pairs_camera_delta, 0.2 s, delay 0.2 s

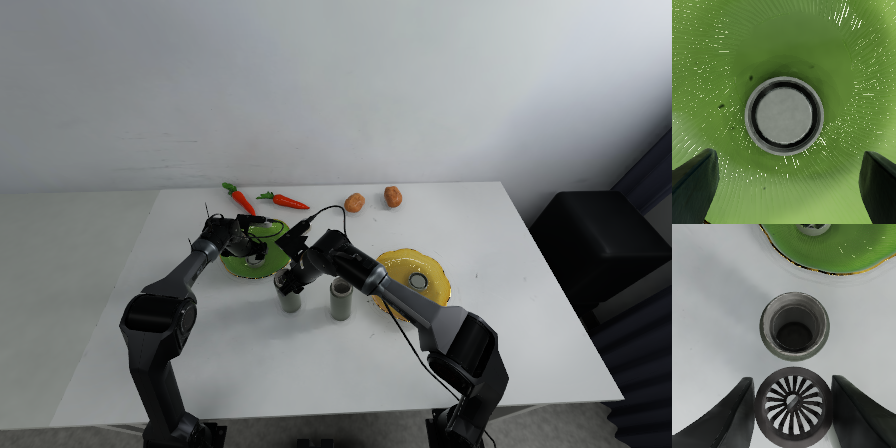R -96 126 719, -38 36 85, 63 -58 53, 41. L -264 93 925, 3 37 93, 99 10 -7, 77. Camera 854, 0 -64 -77

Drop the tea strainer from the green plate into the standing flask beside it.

R: position x=+1 y=+4 z=+7 rotation rx=+0.3 ry=+0.8 rz=-2.0 grip=-4 | L: position x=+0 y=+0 z=+1 rotation rx=+0.1 ry=-0.2 rz=+0.2 grip=+1
